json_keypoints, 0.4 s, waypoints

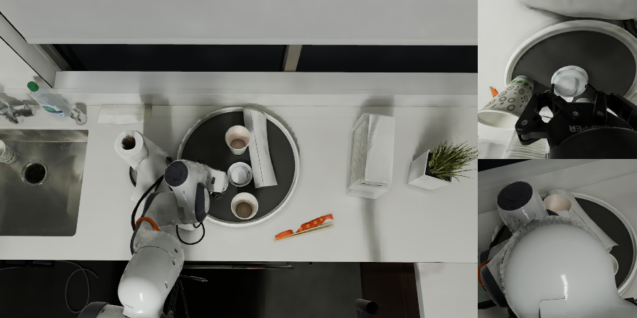R 656 -115 76, 20 -23 -95, 78 63 1, 77. Camera 359 -236 1389, 28 4 -96, 12 -99 0
{"arm": {"points": [632.0, -87.5, 190.6, 617.9, -145.4, 75.7, 693.3, -84.1, 76.7]}}

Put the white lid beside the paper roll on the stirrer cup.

{"arm": {"points": [689.8, -108.2, 310.3, 689.0, -151.9, 195.0, 732.7, -116.1, 195.0]}}
